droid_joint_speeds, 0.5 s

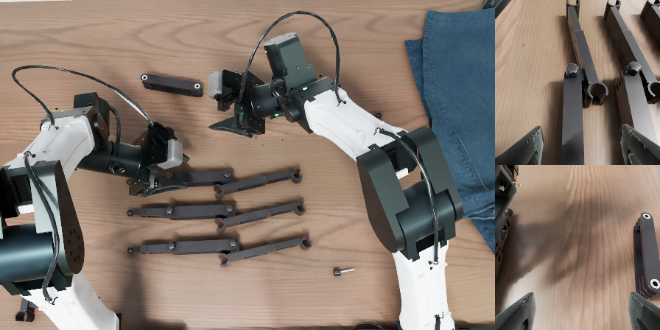R joints 25 128 89 -10 -50 -47, 429 88 98, 7 87 -49, 100 -3 9, 59. L joints 5 113 67 -55 53 100, 316 152 79, -2 -81 -59, -100 -2 5, 52. Camera 30 19 907, 34 1 -94, -2 -100 -2

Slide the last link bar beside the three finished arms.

[0.08, 0.37, 0.65, -0.16, 0.23, 0.12, 0.35, 0.02, -0.03, 0.06, -0.15, -0.01, 0.04, 0.42]
